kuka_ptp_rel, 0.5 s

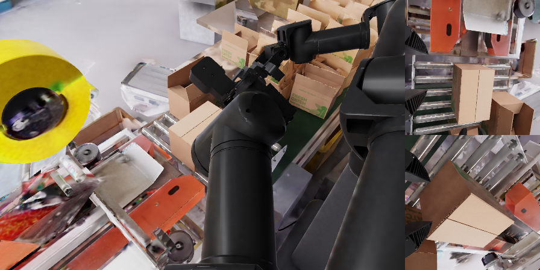R joints -26 -38 46 -79 25 -28 38, 438 -61 106, 22 76 -62, 70 32 64, 56. L joints 24 74 9 -152 125 31 66, 294 193 271, 46 -20 -87, -9 -98 18, 50. Camera 42 565 779, 42 -52 -74, -78 -63 0

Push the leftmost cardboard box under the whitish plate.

R: PTP_REL {A1 3.62, A2 6.03, A3 -1.57, A4 8.83, A5 -10.02, A6 4.81, A7 -0.12}
R: GRIP(69.7)
L: PTP_REL {A1 -0.99, A2 -1.47, A3 -0.43, A4 0.17, A5 0.23, A6 1.40, A7 0.94}
L: GRIP(50.3)
